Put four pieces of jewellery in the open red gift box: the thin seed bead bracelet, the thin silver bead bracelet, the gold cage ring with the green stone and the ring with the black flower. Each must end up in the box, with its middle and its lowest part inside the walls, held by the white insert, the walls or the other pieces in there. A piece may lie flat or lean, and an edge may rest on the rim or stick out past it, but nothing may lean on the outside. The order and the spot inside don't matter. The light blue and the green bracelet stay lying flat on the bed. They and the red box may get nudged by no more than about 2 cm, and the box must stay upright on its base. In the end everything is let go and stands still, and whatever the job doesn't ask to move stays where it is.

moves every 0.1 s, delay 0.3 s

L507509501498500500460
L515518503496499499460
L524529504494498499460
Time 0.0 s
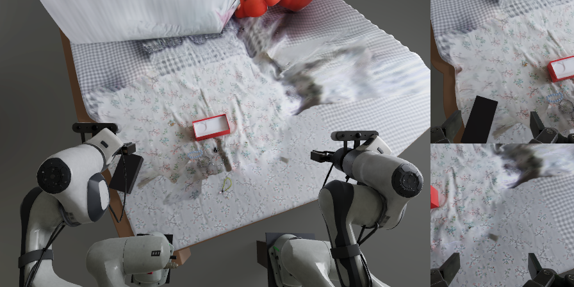C570 R601700315501588547600498501088e581654165 L419695321500586550600501499088e436656169

L532535507492498498460
L536538510492498498470
L537539511492498497480
L536539511492498497489
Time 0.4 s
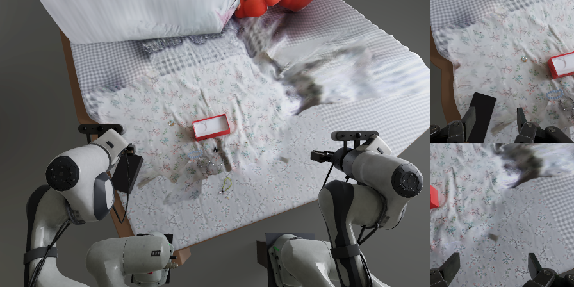C570 R601700315501588547600498501088e581654165 L422701320499588547600501500052e436655170

L536539511491497497500
L536538511491497497500
L537538511491497497500
L537538511491498496500
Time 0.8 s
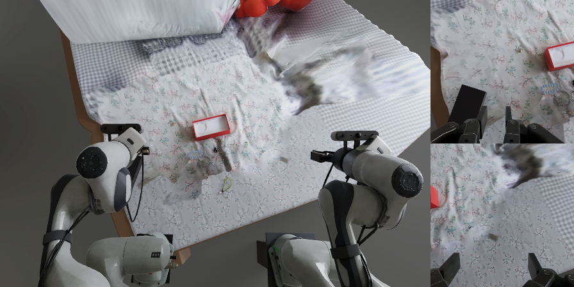C570 R601700315501588547600498501088e581654165 L433714322499592539600500502027e436648176

L537539510491498496500
L537539510491497496500
L537538510491497497500
L537538511491497497500
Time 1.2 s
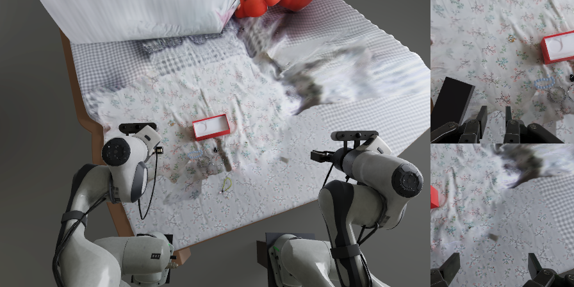C570 R601700315501588547600498501088e581654165 L442725324499595530600499504027e436641186

L538537512491497497500
L539537513491497496500
L539537513491497496500
L539538513490497496500
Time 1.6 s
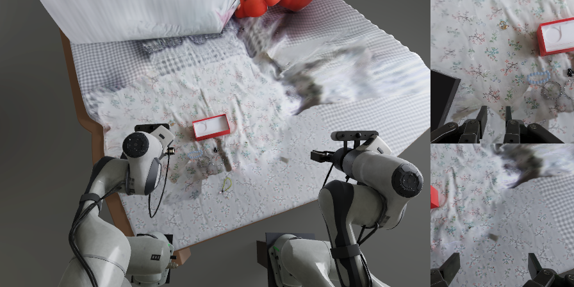C570 R601700315501588547600498501088e581654165 L451737325500597523600499506027e436634198

L539539512490497496500
L539540512490497496500
L539540513490497496500
L539540512491496496500
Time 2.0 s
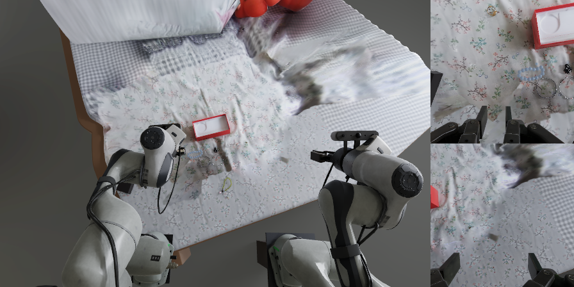C570 R601700315501588547600498501088e581654165 L459747326501599516600498508027e438629211

L539541512491496496500
L539541512491496497500
L534536510492497497500
L530533510492497497500
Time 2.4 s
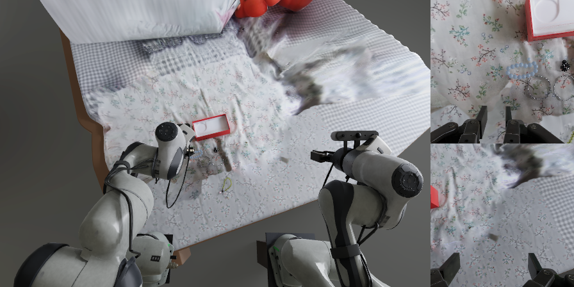C570 R601700315501588547600498501088e581654165 L467758328502600507599497511027e440627228

L526528510493498498500
L522524510495498498500
L518517509497498499500
L515514508497498499500
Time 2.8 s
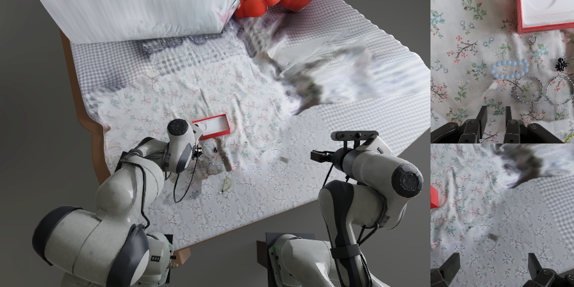C570 R601700315501588547600498501088e581654165 L475769329504600499599496513027e442628244

L513512506
L511510506
L511510506498499500500
L510509505
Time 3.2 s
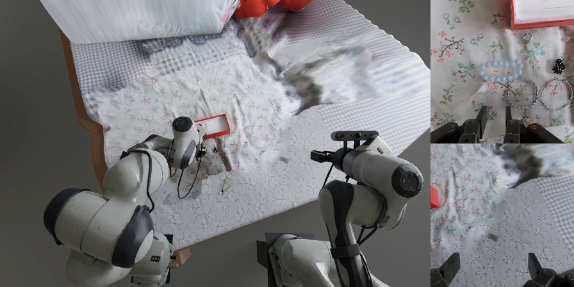C570 R601700315501588547600498501088e581654165 L479775331506600495599495515027e443629253

L510510506
L509510506499500500500
L508508506
L507506505
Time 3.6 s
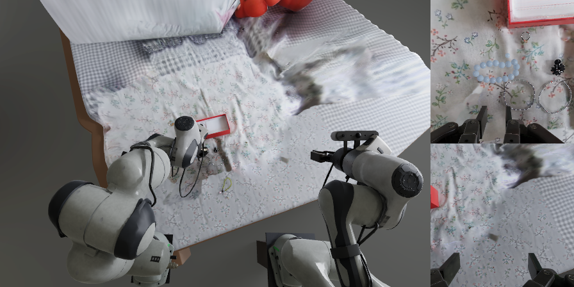C570 R601700315501588547600498501088e581654165 L482778331507600493599495516027e443631257

L505504505
L505502505
L504501505
L504501505
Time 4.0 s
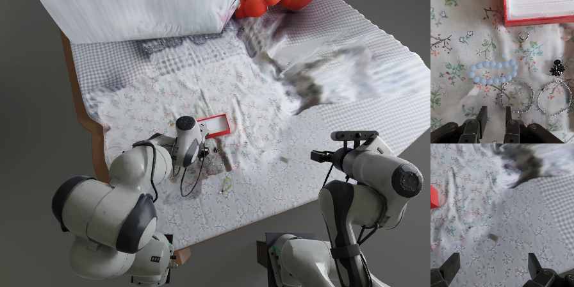C570 R601700315501588547600498501088e581654165 L482779331507599492599494516027e444631259

L503501504
L502502503
L501502502
hold
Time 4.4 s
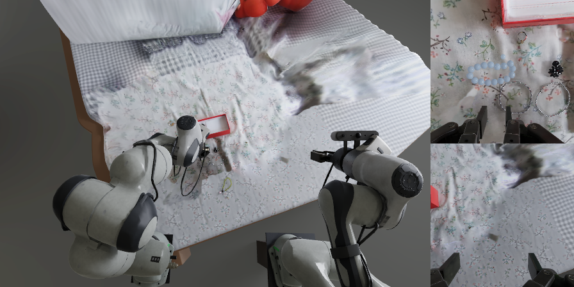C570 R601700315501588547600498501088e581654165 L483779332507599492599494516027e444632260

hold
hold
hold
hold
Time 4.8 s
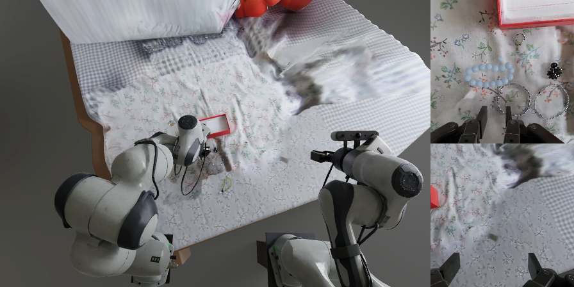C570 R601700315501588547600498501088e581654165 L484780332507599492599495516027e444632261

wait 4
L500509498499499500500
L500517497
L500519497
L501522496498499500500
L501522496
L501520497
L501517499
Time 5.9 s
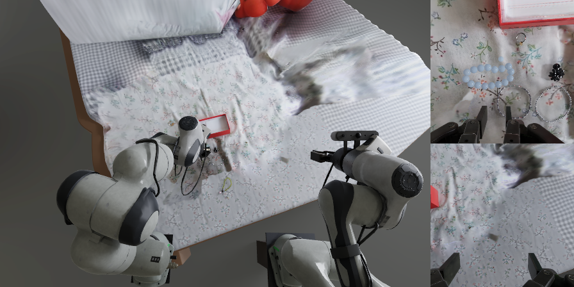C570 R601700315501588547600498501088e581654165 L484783332507599492598495517027e444633263

L501515499
L501510500
L501508500
L501507501
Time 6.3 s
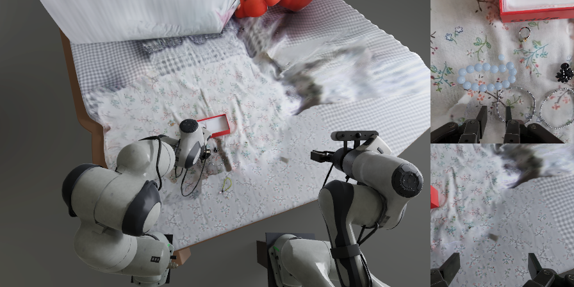C570 R601700315501588547600498501088e581654165 L484788331507599491598495517027e445635267

L500507501
L500507501
L500507500
L501507500
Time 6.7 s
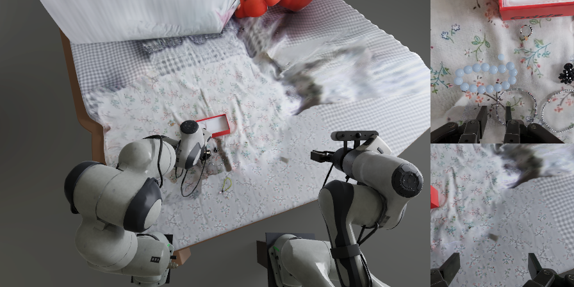C570 R601700315501588547600498501088e581654165 L484790331507599491598495517027e445636269

L501506500
L501506500
L500505501
L500505501
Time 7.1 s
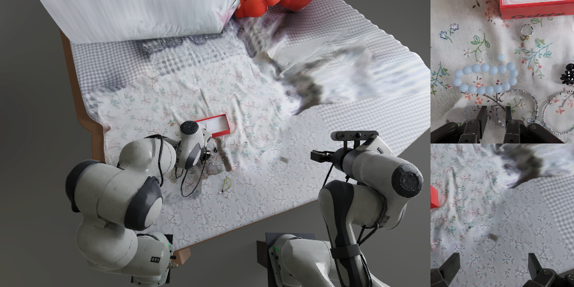C570 R601700315501588547600498501088e581654165 L485791331507599491598495517027e445636270

L500504501
L500504501
L500504501
L500504501
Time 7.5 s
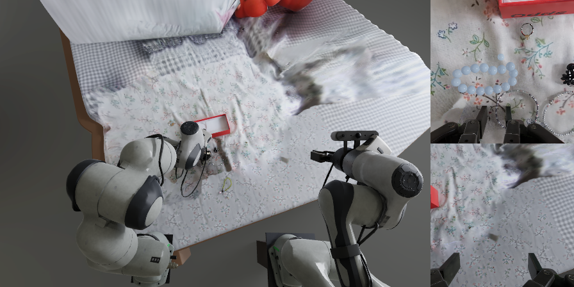C570 R601700315501588547600498501088e581654165 L485791331507599491598495517027e445637270

L500504500
L500503500
L500503499
L500503499
L500503499
L500503499
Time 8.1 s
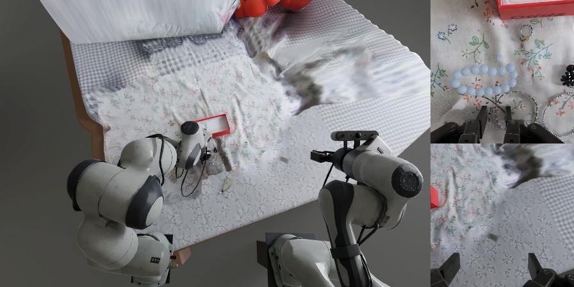C570 R601700315501588547600498501088e581654165 L485791331507599491598495517027e445637270

L500503499
L500503499
L500503499
L499503499499500499473
L499503499499500499473
L499503499499500499473
L499503498499500500488
L499501497
L499501497
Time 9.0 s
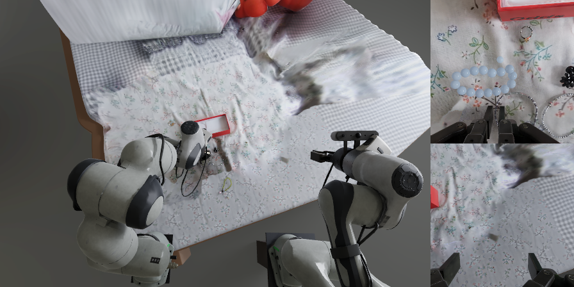C570 R601700315501588547600498501088e581654165 L485792332507599491598495517007e445637270

L499501497
L499501497
L499501497
L499501497
L499501497
L498492498
L498482499
L498464505499498500497
L499445512500496500497
L503432524502491499497
L506424531504485499497
L506433526504485499497
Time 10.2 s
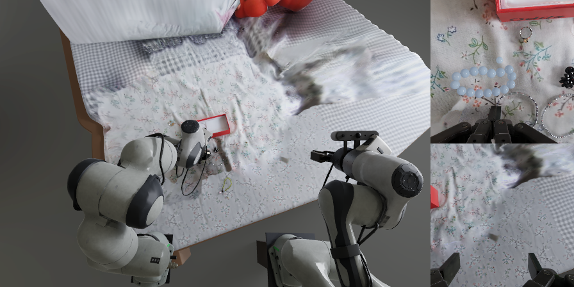C570 R601700315501588547600498501088e581654165 L485790332506599490598496518003e445636270

L506445518503487499497
L504462507501492499497
L502474499500495498497
L501480495500497498497
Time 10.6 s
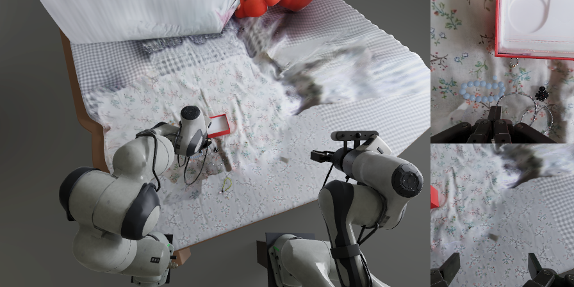C570 R601700315501588547600498501088e581654165 L486776343506600494596495528003e444634265

L500482493
L501482493
L501482493
L501482493
